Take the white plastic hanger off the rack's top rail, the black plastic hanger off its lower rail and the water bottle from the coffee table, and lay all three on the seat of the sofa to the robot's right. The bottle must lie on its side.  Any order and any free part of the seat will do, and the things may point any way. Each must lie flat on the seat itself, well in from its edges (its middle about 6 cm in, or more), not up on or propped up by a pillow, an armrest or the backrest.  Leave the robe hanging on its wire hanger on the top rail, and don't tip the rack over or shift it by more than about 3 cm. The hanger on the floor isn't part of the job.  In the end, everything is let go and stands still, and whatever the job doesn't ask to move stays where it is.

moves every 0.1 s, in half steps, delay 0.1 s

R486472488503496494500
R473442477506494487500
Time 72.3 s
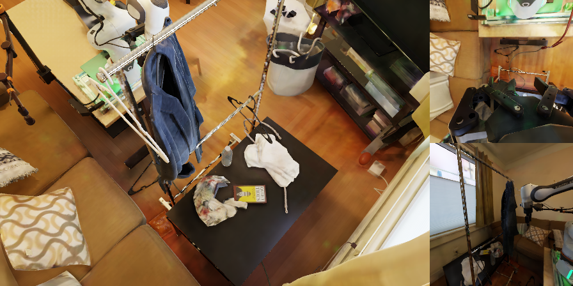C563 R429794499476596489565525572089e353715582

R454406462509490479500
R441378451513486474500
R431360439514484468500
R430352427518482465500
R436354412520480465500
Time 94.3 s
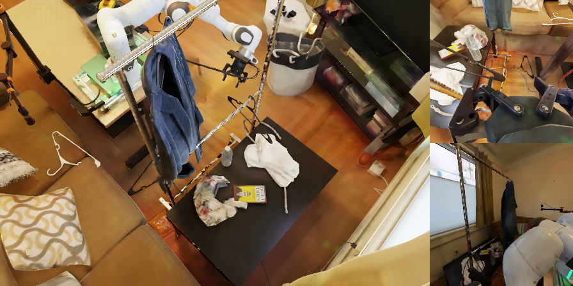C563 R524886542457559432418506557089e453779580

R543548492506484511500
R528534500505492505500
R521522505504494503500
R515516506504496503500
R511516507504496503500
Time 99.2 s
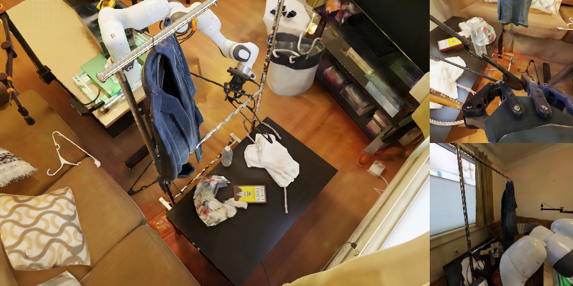C563 R522901525460558429413500550038e456786575

R500412498
R499430494
R499456490
R505480475501498506490
R511494464499498506490
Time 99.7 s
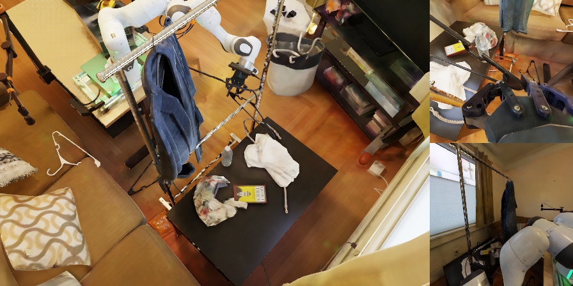C563 R525889524461559429413502550038e455778575

R519502459501498506490
R518504467501498506490
R522508471501498506490
R527510474
R527512476
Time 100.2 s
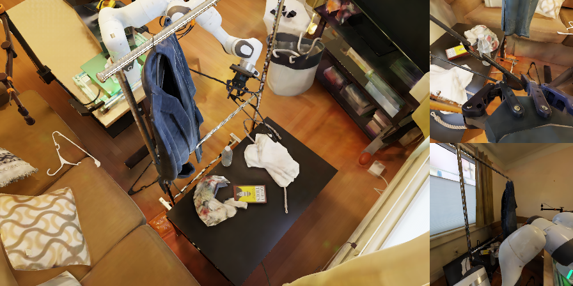C563 R526888519460558429414502550038e456778573

R525512478
R523510479
R523510479
R523508479
R520508483
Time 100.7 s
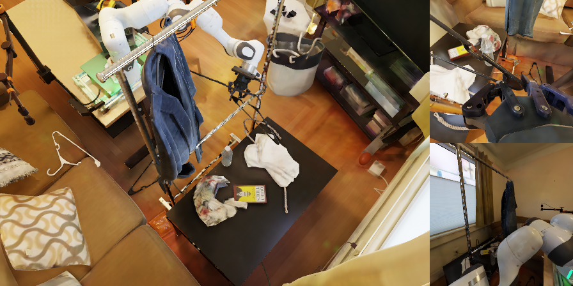C563 R529888516461558429413502550038e456780571

R517510488
R513510492
R509510495
R507508495
R507508495
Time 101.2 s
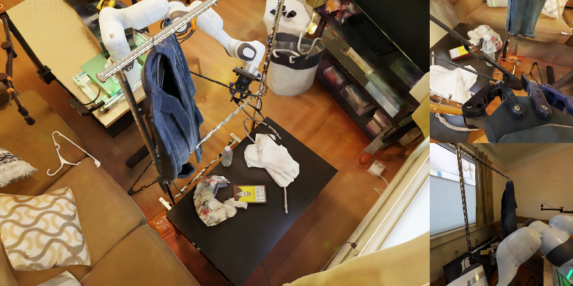C563 R530888514460558429413502550038e457783570

R512506496
R516504500
R519498504
R517492508
R511492509
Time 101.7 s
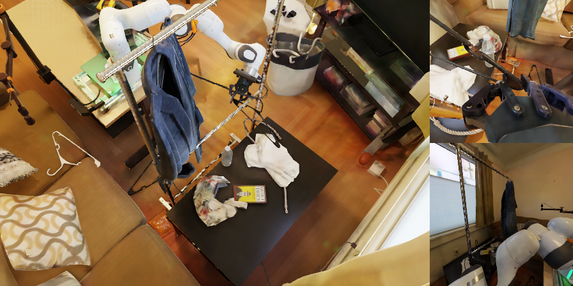C563 R530890513459557428413499549038e457786569

R505494505
hold
R494502503
R494502501
R494502501
R494502501
R494502501
R494500501
R496500501
hold
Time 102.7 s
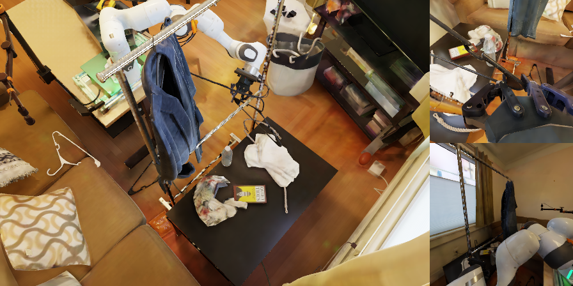C563 R531889514460557429413500549038e457787568

hold
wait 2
R500502500510498499490
R500504500518494498490
R496506501526492497490
R492506501532492496490
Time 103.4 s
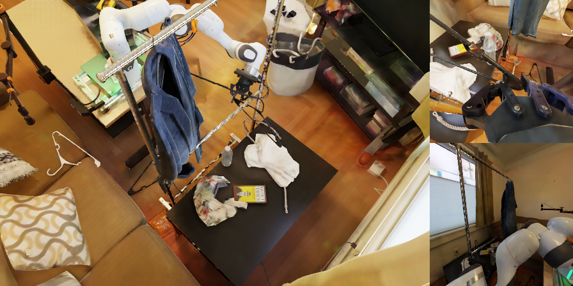C563 R531890514461560430412499548038e457784568

R484506502538492495490
R478506505542492494490
R469510510546492494490
R461510513549492491490
R450510521553494489490
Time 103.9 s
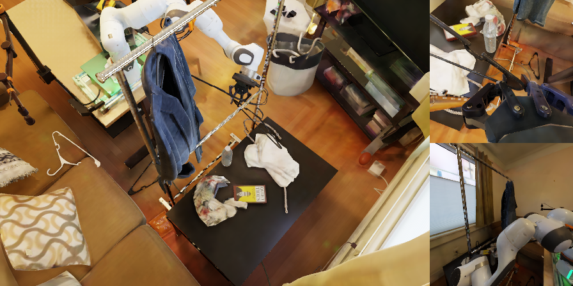C563 R530893514467575443410493542038e456772563

R438508522555496487490
R422500533558502482490
R409490545560506480490
R388472570559512476490
R372456586557516476490
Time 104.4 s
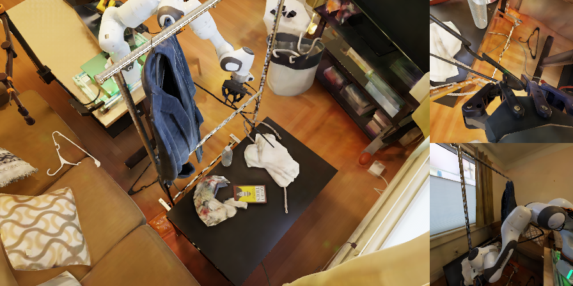C563 R521897520475593472409488540038e451754553

R354446598551522477490
R340442602548526479490
R330450598540530484490e394384448
R324460588537532489490
R319476567531534494490
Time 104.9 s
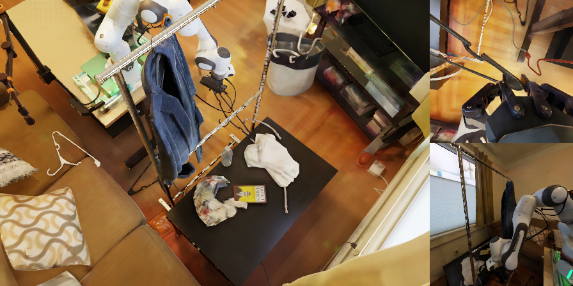C563 R497892540485599507415483551038e437734542

R317490549528536496490
R319504516522538499490
R321512490518538500490
R332518450512536498490
R342522422510534497490
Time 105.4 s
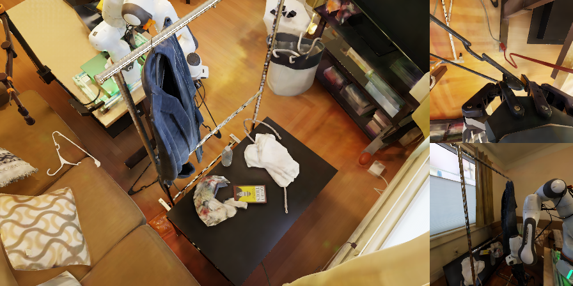C563 R463892548489595528430472566038e424726530

R359522394505532495490
R371526380503530492490
R386528370501526490490
R395530365498524488490
R404532358496520486490
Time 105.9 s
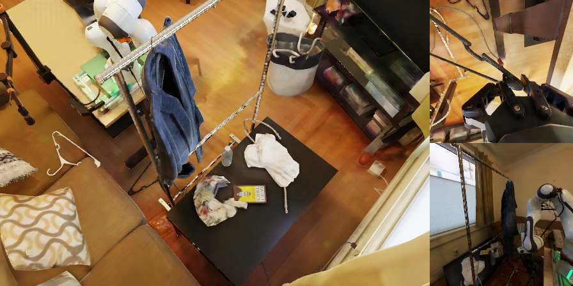C563 R435895528498595533445472578038e409727511

R407534351494518485490
R410534345492516483490
R416536338491514481490
R421540331489512481490
R422542329489512481490
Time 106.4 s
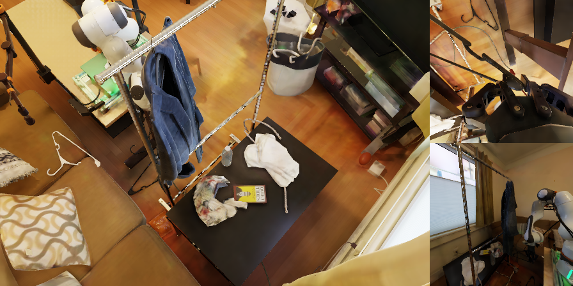C563 R417899502510596528453480586038e388729498

R426546328491510481490
R428548328491508479490e378564450
R432550324489506479490e376574452
R432554322489506477490
R436558323489504477490
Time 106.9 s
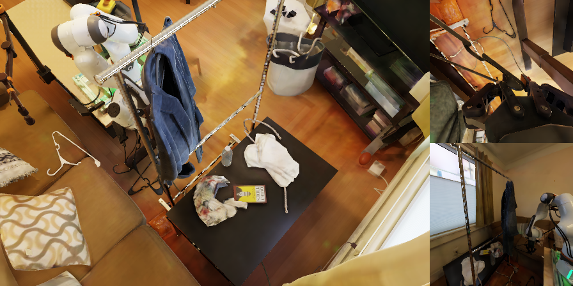C563 R402903471522596518458492591038e367736492

R441562320489502475490
R449566317486502474490
R455570314484500474490
R455578314482500472490
R455584316482500472490
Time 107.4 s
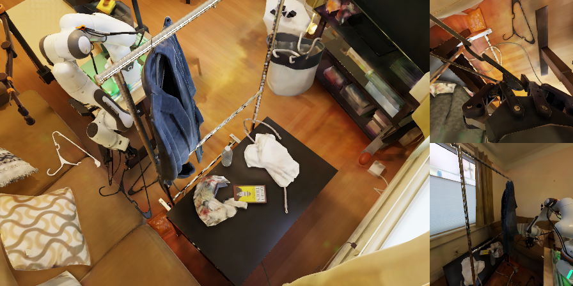C563 R390909440535593509461506592038e350750487

R455592318482500472490
R453600319480500472490
R456612326478500473490
R457624332478500473490
R465634361481500476490
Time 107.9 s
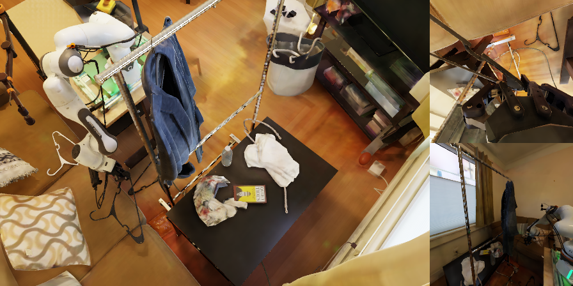C563 R382920410548588497464522591038e338773484

R470642385483500480490
R480640424488500487490e523694503
R485632452493500493490
R491614475
R492598487
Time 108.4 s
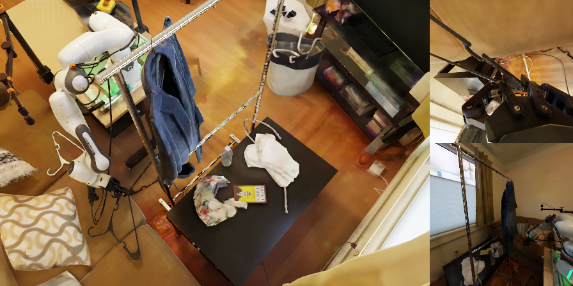C563 R378938394557582490468532589038e338800483

R493572491
R495550493
R495534495498494502490
R494528497498494502490
R494526501500494502490
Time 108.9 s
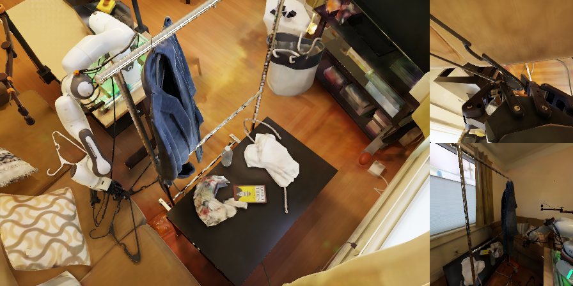C563 R378945393557581489470534589038e340809484

R494526503
R494526503
R492520501
R492510499
R492502497
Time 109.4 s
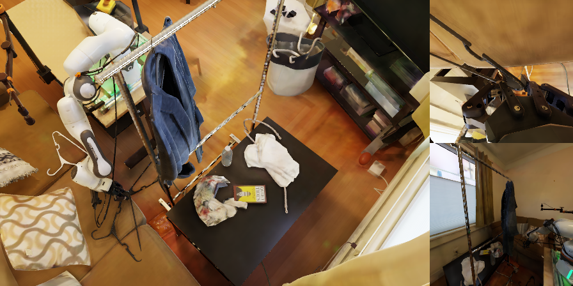C563 R378948393558581490468533589038e342812484

R494496499
R496494499
R498496502
R501496504
R501496504
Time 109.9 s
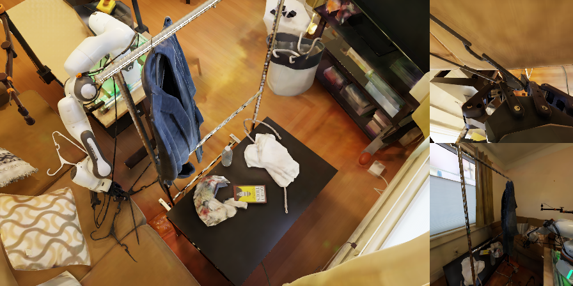C563 R377949393557582490467533588038e343813484

R501496504
R501496504
R501496504
R501496504
R501496504
R503496504
R503496504
R502496502
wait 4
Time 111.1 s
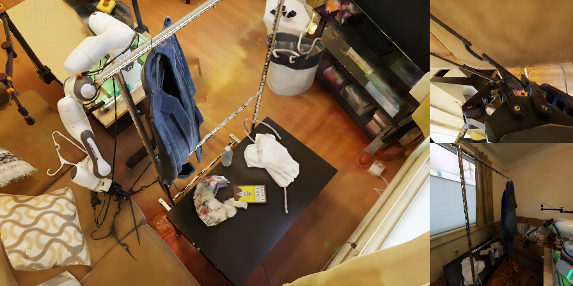C563 R378948393557582491466533588038e342812484

hold
R500500500500502500523
R500498498500502500523
R500496498500502500523
R498492498500502500516
R492466501500502500508
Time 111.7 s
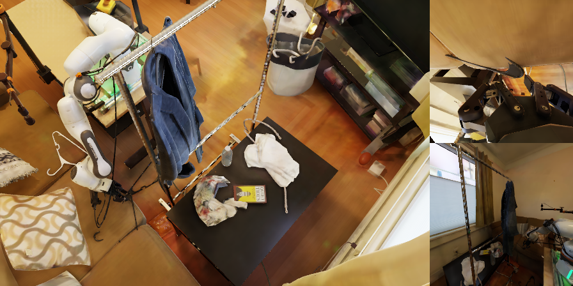C563 R378948393557582491466533588057e342811484

R484440502
R483408524501496508508
R488384548504492516508
R504376592510482529517
R517374629513476539511
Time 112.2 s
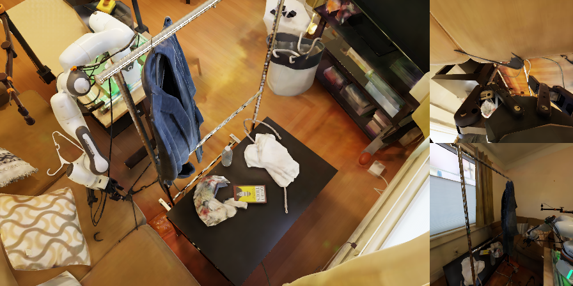C563 R376937394555583492465532588069e339799483

R532382661514470547517
R538388679515468552508
R541394686513468553509
R543396684509468551500e624300524
R545400682504468548500e634320536
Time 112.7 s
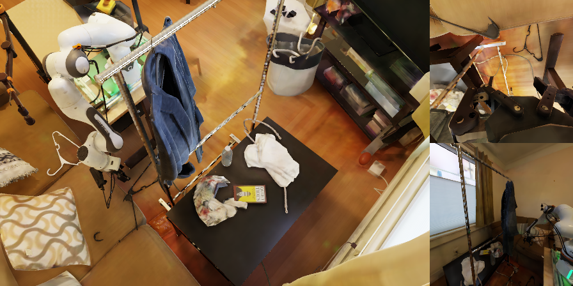C563 R382920420532594509444511582088e347765482

R546402679500470544500
R550408677497470541500
R555412672495470537500
R563416669494468531500
R569420664492468527500
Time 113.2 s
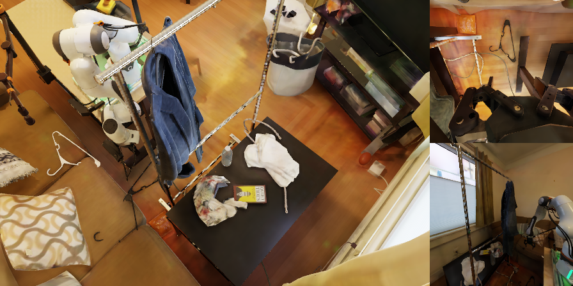C563 R390906453503599515431491571089e372739489

R574426662491468521500
R580432659488466518500
R591440653486466514500
R603446648485464512500
R625458633481462509500
